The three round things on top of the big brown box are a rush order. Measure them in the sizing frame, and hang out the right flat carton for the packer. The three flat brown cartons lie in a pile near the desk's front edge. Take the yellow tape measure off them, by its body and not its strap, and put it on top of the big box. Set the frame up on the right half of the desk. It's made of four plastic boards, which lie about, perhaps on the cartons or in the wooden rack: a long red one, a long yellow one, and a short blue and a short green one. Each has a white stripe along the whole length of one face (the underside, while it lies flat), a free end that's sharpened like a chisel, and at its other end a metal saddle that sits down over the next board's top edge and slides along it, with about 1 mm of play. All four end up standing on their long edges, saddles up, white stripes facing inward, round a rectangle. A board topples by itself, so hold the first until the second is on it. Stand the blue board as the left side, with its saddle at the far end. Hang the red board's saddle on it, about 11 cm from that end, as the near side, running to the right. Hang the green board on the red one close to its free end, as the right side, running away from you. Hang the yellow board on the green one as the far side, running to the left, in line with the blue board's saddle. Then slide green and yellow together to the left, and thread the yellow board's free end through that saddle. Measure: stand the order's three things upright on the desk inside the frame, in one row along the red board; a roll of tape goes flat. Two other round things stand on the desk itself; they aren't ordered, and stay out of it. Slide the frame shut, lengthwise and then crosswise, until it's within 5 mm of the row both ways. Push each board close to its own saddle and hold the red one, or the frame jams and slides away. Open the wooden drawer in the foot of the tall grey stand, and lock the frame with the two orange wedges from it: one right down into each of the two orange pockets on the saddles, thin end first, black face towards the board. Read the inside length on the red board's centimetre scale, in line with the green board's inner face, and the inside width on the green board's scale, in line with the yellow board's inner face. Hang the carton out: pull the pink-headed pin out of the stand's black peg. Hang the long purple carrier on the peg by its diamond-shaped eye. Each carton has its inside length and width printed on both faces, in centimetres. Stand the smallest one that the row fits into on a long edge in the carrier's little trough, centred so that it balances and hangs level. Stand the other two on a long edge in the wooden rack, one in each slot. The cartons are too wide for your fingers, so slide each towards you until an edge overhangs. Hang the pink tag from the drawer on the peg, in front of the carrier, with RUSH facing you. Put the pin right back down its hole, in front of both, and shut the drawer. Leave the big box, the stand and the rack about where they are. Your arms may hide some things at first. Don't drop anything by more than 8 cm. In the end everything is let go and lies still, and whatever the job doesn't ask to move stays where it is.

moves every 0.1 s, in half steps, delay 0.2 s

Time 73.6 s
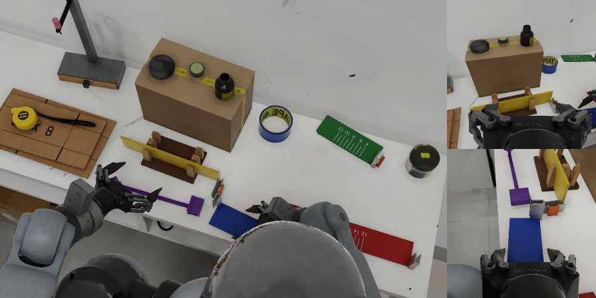C564 R514826358445579528545500589076e584771252 L463774371546558567582501442102e411725231

R500498500500500500488
R500500500500500500488
R502500500500500500488
R502500500500500500488
R500500500500500500494
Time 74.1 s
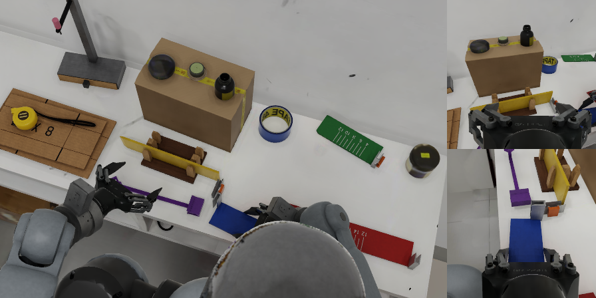C564 R514825358445579528545500589064e584771252 L463774371546558567582501442102e411725231

R500500500500500500494
R500500500500500500494
R500500500500500500504
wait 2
R508478497
R513458496
R528444499
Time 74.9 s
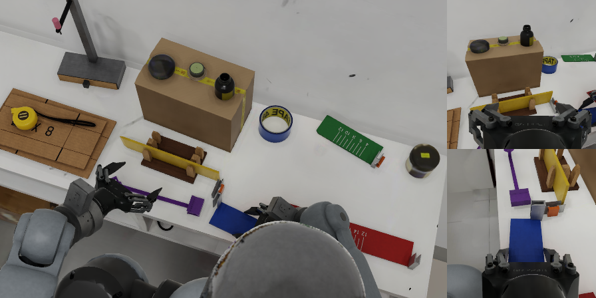C564 R514825358445579528545500589064e584771252 L463774371546558567582501442102e411725231

R540442499
R531464501
R511486504
R498496500
hold
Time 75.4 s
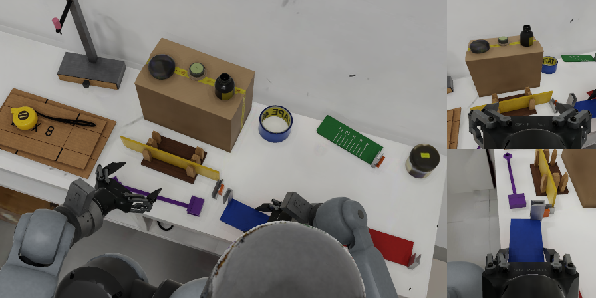C564 R521815357445579528545500589064e589770251 L463774371546558567582501442102e411725231

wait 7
R517496507513500490500
R537490514523498478500
R536488512523496478500 L527484504497504492460
R526488512519496483500 L552470508493508485460e460496541
R526490510519498483500e488504474 L567458511493510481460e448492553
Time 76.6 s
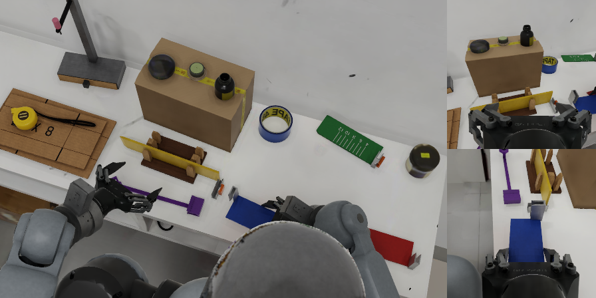C564 R525814359452580535544487589064e591769249 L463774371547558566582500442098e410726232

R517494505513500490500e476506476 L541478505494506489466
R513492504511500492500 L544480509494506489479
R526492512516500487500 L557476513491508483489e463502557
R528490512518498485500 L566468518492510479500e453496571
R517496503511498490500e483504481 L538484510494506489500
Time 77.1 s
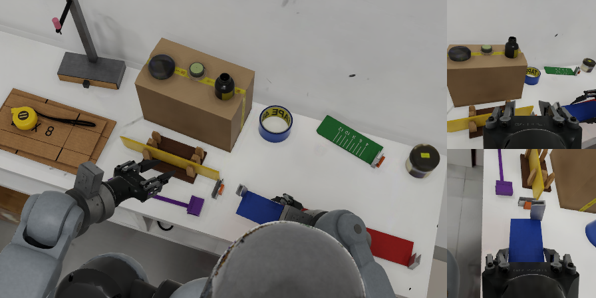C564 R531812362462580546540469586064e591769245 L477766373559554559577485438042e403727242

R517494505512498488500e476504478 L538494520490504489500
R522492511516500485500 L554498530485504482500e469510582
R529488514520500485500 L561496539487504480500e465502595
R528490510518498485500 L555508540483502485500
R528492508517498483500e495498472 L554512544481500485500
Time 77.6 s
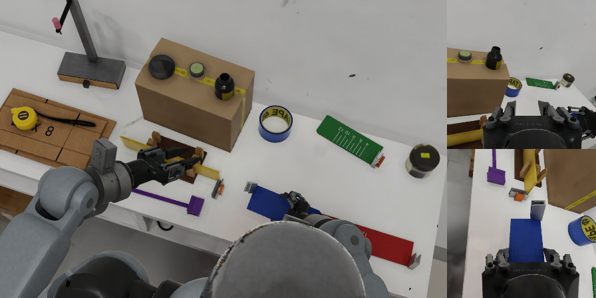C564 R538810365471577557534453581064e590769239 L491762378570549551569467436041e395728260

R528492510517498483500e491498471 L554514548481498485500e486506600
R515496504511498492500 L531510531489498492500e473476573
R519494507511500490500 L529512530487498496500
R526492512516500485500 L547512537480498491500
R526490510517498483500 L555508550480498491500e501494605
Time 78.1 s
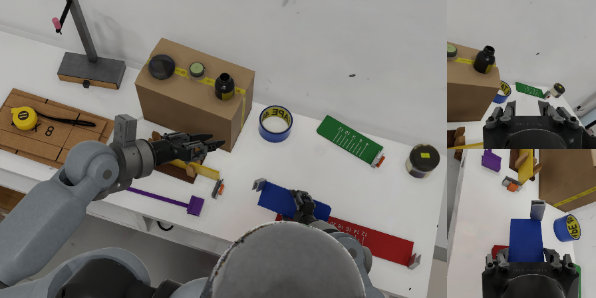C564 R544808367480572567526438574064e591768234 L503764388576547545565450442041e391730282

R517496503511498490500e492498479 L534508535487498494500e487468579
R517496505513498490500e490498477 L535506529490498500500
R526492510516500485500 L553506528484498501500
R530494509517500483500 L566496534482500499500e528504595
R517498503511498490500 L542498523488500498500e510478571
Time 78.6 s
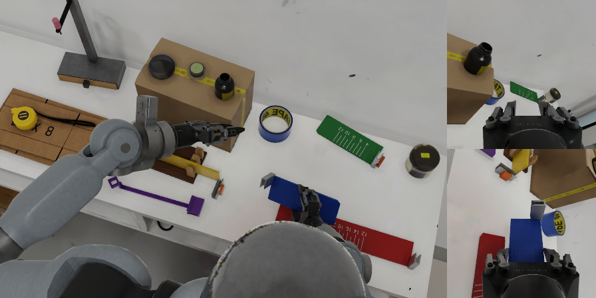C564 R548806369486565574518428567064e591767230 L513765395578549540563440451041e392729299

R517500503511498490500 L539506514493502507500
R524494510516498485500 L559514500492506513500
R528496508515498483500 L576504496492510511500e553520578
R517500503510498488500e495496485 L549502500495506507500e524488561
R519498505512498488500e495496485 L535518490498508514500
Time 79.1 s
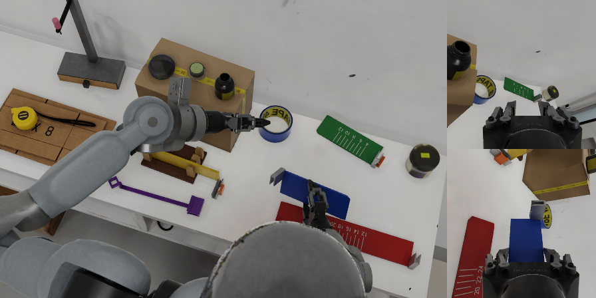C564 R556803372494555583507417555064e594765226 L530766399576557531565437457041e401733319

R528494510516500485500 L541538475500512522500
R534496509517500483500 L555534467501514520500
R532496509517498483500 L543542467504514522500e529480556
R532496509517498481500 L537548464504516522500e529478554
R530496507517498483500 L531550465504514522500
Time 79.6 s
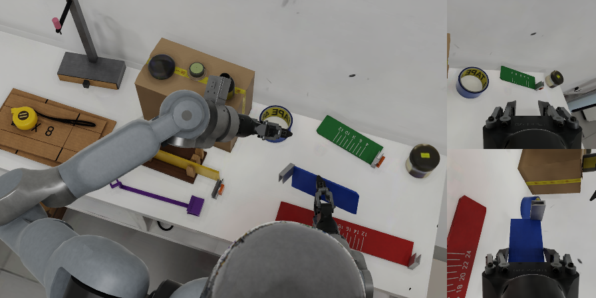C564 R562801375499543590495410543064e596764223 L541773395569568524570447451041e410732333

R525498506516498485500 L529548467503512520500
R525500506514500486500 L527540469503512516500e533488539
R521498507512500488500 L520534476505510515500e526482536
R517500503509500490500 L515528483504508513500
R515500504507500491500 L515522483502508510500
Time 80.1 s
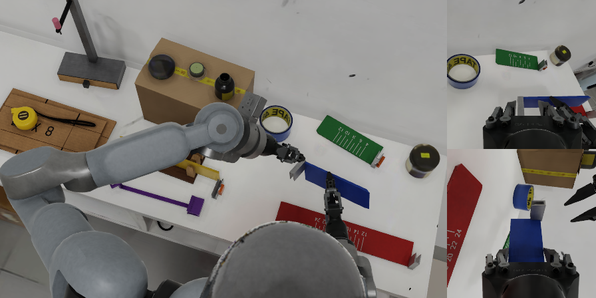C564 R568799377502529596482406529064e598763221 L549784386559579519571461442041e417729343

R509500503505500493500 L507514493e508478523
R511498504507498493500 L502504500e497466521
R513496506509498492500 L496502503
R515498506509500490500e489502496
R515496506507500493500e487504496 Le496470515
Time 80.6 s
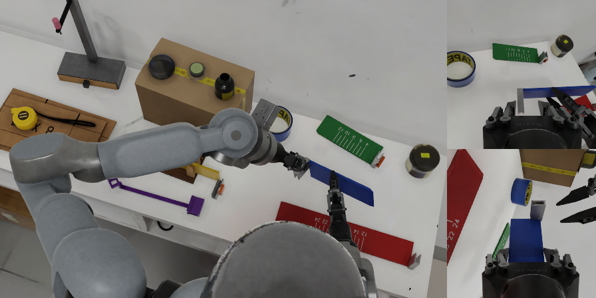C564 R571798378503523597477406523064e599762221 L551788383555582518571466438041e421726349

R513498504507500495500 Le495460521
R515498504507500493500 L497500505
R515500504507500493500
R511496502505500495500
R508500501 Le498474512
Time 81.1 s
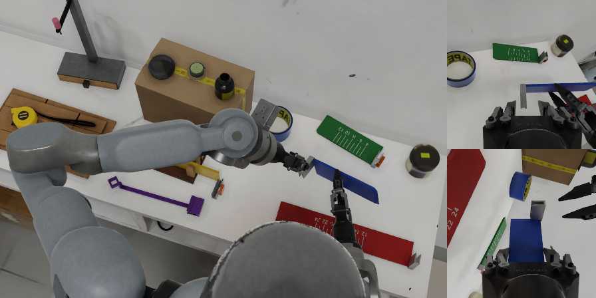C564 R574797379504516599470406516064e598763221 L551788383555582518571466438041e420720352

R504498501 Le498474512
hold
hold
hold
hold
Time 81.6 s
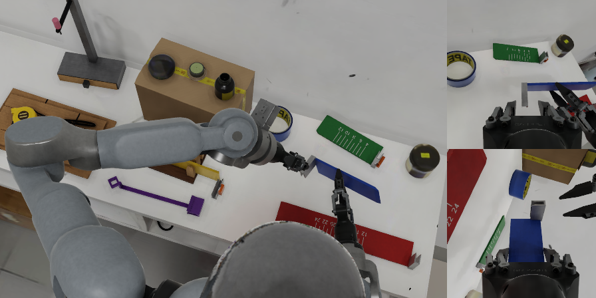C564 R575797379504515599469406515064e598763221 L551788384555582518571466438041e420717353

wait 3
L513520506500498500500
L522536511
L521542507500496500500
L511528506e514492514
L511522502e515484518
L511518506
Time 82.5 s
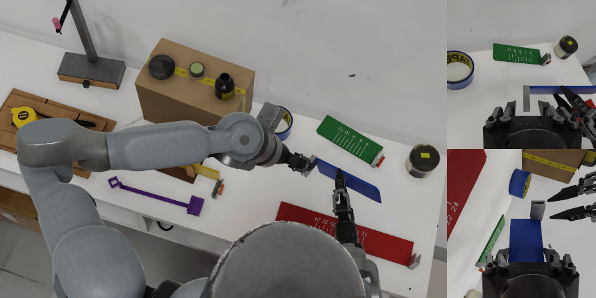C564 R575797380504514599469406515064e598763221 L554794385555581520572466440041e424720354

L513520504
L511516502
L508514501e512490512
L506514501e512484512
L507510503
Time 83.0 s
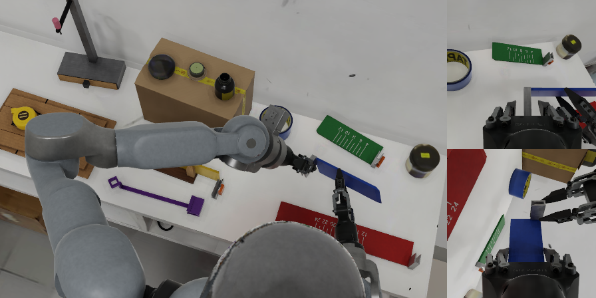C564 R575797380504514599469406515064e598763221 L557798387555581520573466440041e427718356

L508510501
L508510501
L506508499
L502506498e505492505
L501502496498500500460e503490506
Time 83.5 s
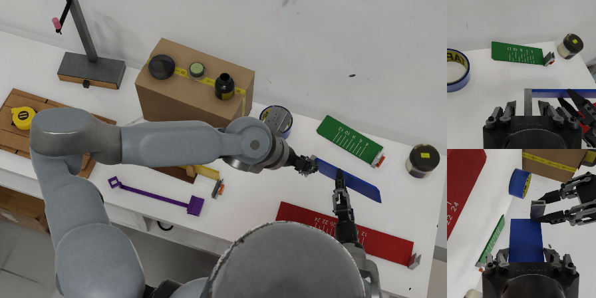C564 R575797380504514599469406515064e598763221 L558800387555581520573466440041e429717358

L502498498500500500460
L502500500500500500471
L500502500500502500488
L500502500500500500488
L500502500500500500488
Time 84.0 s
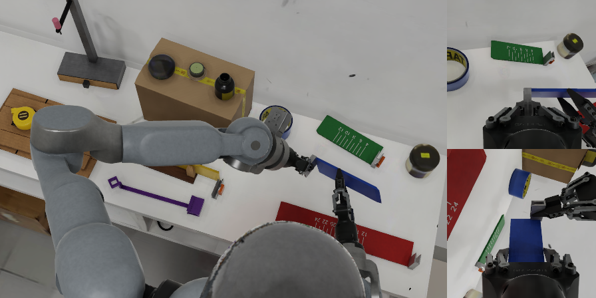C564 R575797380504514599469406515064e598763221 L559800387555581520573465440013e429716359

hold
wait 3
R500500500500500500514
R500500500500500500513
R500500500500500500510
hold
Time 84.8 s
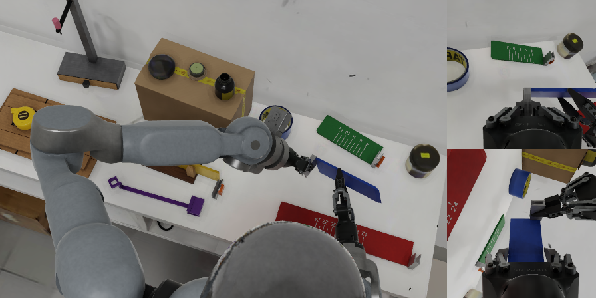C564 R575797380504514599469406515069e599763221 L559800387555581519572465440013e429716359

hold
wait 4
R497496470
R496492440
R496498450
R498496454500502510494
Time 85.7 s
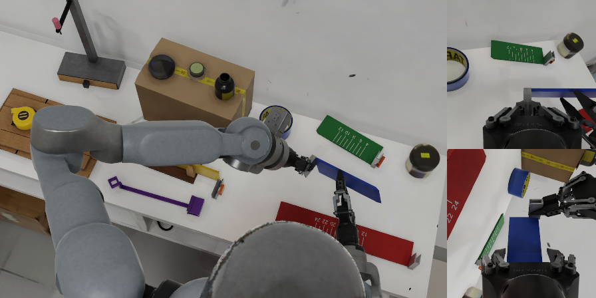C564 R575796376505514599469406515075e598761219 L559801387555581519572465440013e429716359

R501492445501508520494e472482442 Le504482510
R499498445501510530488e456486440 Le506480511
R499502460502512538488 L500496502
R509502468502512538488 L502496502
R509506468502512536488 L502496502
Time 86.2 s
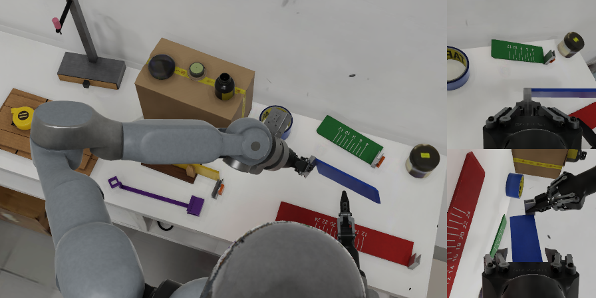C564 R575795364508514599486402515066e595757206 L558801387555582519572466440013e430714360

R515508469504512536488 L502496502
R515512469504512538488 L502496502
R525518469504512538488 L503498520509514503490e510478513
R529520467504512538492 L504502538515526506490e517468519
R535524466502512536500 L501506557517530507490
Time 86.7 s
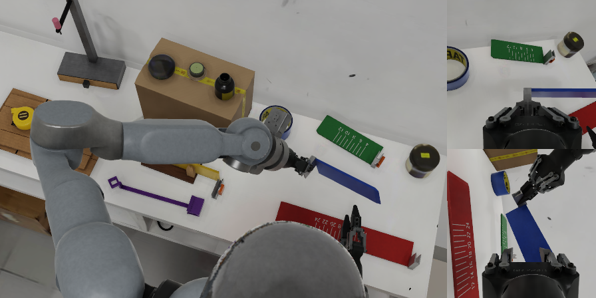C564 R579796357513514598521403511047e587755199 L559801387555582519571466438013e430713360

R535526464502514534500 L497512557515530508490
R537526464504514534500 L497514553513530508490
R536528462504514536500 L496512549513532508490e534458525
R538528461504514536500 L496510539511532508490e537448526
R536524460504514536500 L494506535511532508490
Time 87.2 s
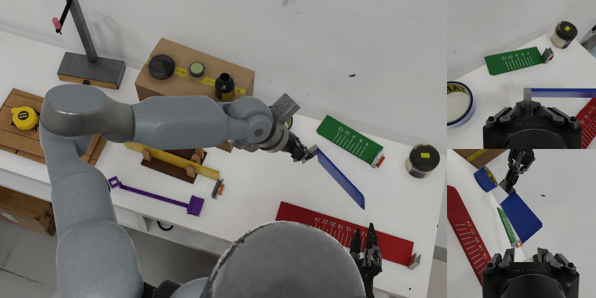C564 R588801348520516597553415503041e582751193 L560803397555582513551480416013e436706365

R536522458504514536500 L494502525509532507490
R534522458504514536500 L495500519507532507490
R532522460504512536500 L496498515507534507490e541452518
R532520462502512536500 L498496511507534507490e545450517
R534518462502512536500 L494496513509534507490
